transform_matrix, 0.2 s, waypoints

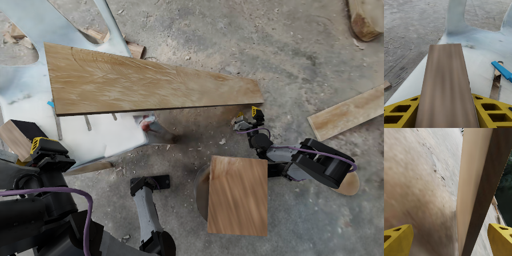R 322 -180 79, 99 2 -17, 16 -50 85, 69. L 211 510 429, 76 58 -29, 61 -79 0, 39. Camera 192 152 778, 10 -6 -99, -9 -99 5
right matrix: 0.066 0.158 0.985 0.322 0.864 -0.503 0.022 -0.180 0.500 0.850 -0.170 0.079; gripper: 0.069
left matrix: 0.229 0.609 0.760 0.211 0.175 -0.793 0.583 0.510 0.958 0.000 -0.288 0.429; gripper: 0.039

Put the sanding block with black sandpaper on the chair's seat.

left matrix: 0.249 0.598 0.762 0.214 0.183 -0.801 0.569 0.511 0.951 -0.002 -0.309 0.425; gripper: 0.027
